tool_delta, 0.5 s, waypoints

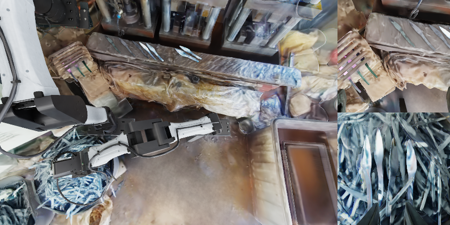R -382 743 -34, -59 80 -8, -16 -2 99, 26. L -282 385 408, -2 87 50, 100 1 1, 98. Camera 1216, 5 96 29, 100 -5 0

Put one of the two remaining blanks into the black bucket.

R457493304509493487501 L500500500
